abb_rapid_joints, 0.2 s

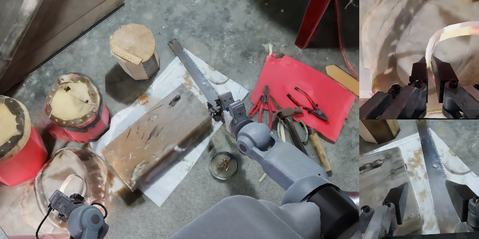R joints -85 62 27 102 38 -26 19, 439 -360 168, 73 -13 -67, -17 -99 0, 48. L joints 58 -54 11 -95 -79 16 -60, 447 257 112, 50 20 -84, 37 -93 0, 8. Camera 88 35 1452, 27 -19 -95, -57 -82 0
T_ROB_R: MoveAbsJ [-84.7,61.7,26.8,101.9,38.0,-25.6,19.3], vmax, fine, tool0;
T_ROB_R: g_MoveTo 48.1;
T_ROB_L: MoveAbsJ [57.8,-54.0,10.8,-95.1,-78.6,16.2,-59.8], vmax, fine, tool0;
T_ROB_L: g_MoveTo 8.5;

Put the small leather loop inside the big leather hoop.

T_ROB_R: g_MoveTo 48.5;
T_ROB_L: MoveAbsJ [54.0,-55.3,10.7,-89.3,-78.8,17.7,-56.8], vmax, fine, tool0;
T_ROB_L: g_MoveTo 0.0;
